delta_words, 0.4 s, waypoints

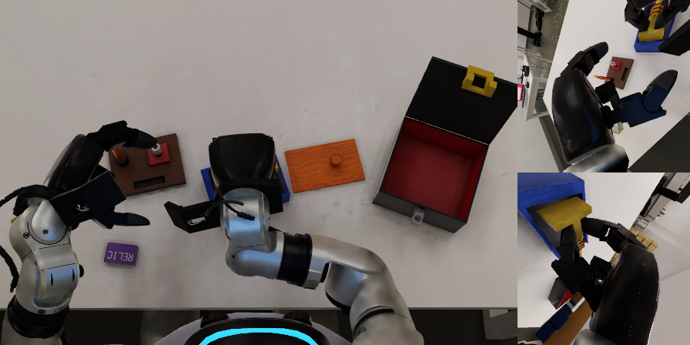R -45 811 284, 2 100 10, -28 -9 96, 11, tips 6 76 128, 5 95 124, -40 44 61. L -150 717 252, 83 56 0, -2 3 -100, 88, tips -10 -32 131, -11 -137 134, -41 -42 56. Camera 874, -1 94 34, 100 1 0

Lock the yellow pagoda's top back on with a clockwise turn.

R left 1 down 12 tipaway 0 close 11t500500500 L right 0 open 6t500499500i500501500
